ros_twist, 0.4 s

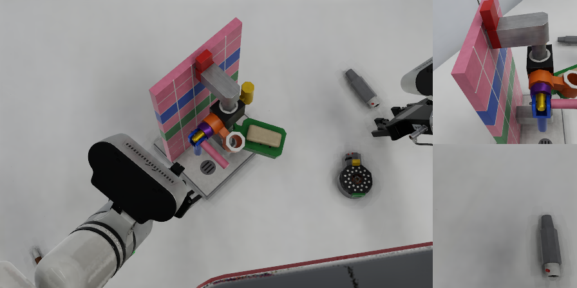R 399 -287 39, 45 19 -87, 42 -91 2, 29. L 317 76 172, 57 -39 -73, -70 -69 -18, 0. Camera 100 55 831, 35 -6 -93, -16 -99 0

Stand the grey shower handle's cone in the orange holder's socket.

right_twist: {linear: {x: 0.003, y: -0.009, z: -0.005}, angular: {x: 0.03, y: 0.00, z: -0.05}}
right_gripper: {position: 0.029}
left_twist: {linear: {x: 0.000, y: 0.000, z: 0.000}, angular: {x: 0.00, y: 0.00, z: 0.00}}
left_gripper: {position: 0.000}
